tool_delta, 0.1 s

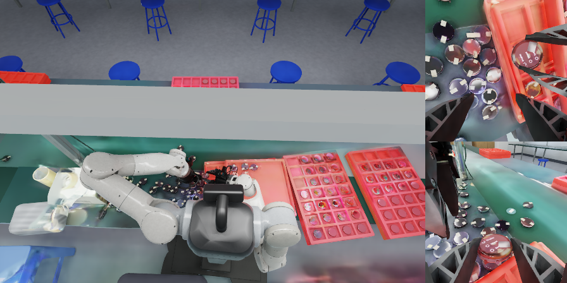R -36 1157 467, -80 45 39, 44 0 90, 40. L -103 1143 425, 28 96 -1, 93 -27 -24, 57. Camera 1283, 0 86 51, 100 0 0

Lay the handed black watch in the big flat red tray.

R487511474500501500484 L443471519510493491501
